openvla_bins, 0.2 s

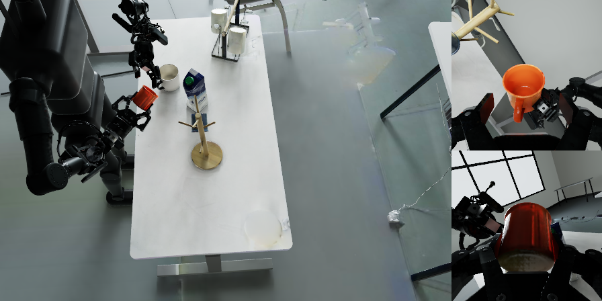R -299 -186 1414, 57 -76 30, 78 62 8, 66. L -293 -250 1427, 15 91 -40, -52 -27 -81, 88. Camera 1443, 0 -46 -89

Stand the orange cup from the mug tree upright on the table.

128 128 128 128 128 128 74 129 136 125 128 128 128 255
